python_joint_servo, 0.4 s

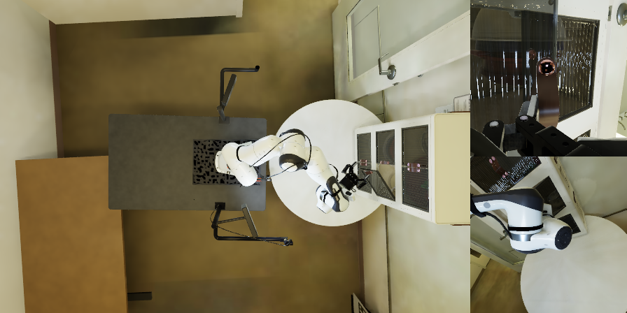R joints 34 43 -60 -119 130 85 -132, 708 -17 410, 71 70 -8, -70 72 0, 89. Camera -9 73 2016, -1 -2 -100, 100 1 -1
arm.servo_j([0.600, 0.748, -1.046, -2.074, 2.276, 1.484, -2.312])
arm.gripper.move(0.089)

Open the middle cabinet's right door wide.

arm.servo_j([0.608, 0.731, -1.054, -2.084, 2.315, 1.571, -2.294])
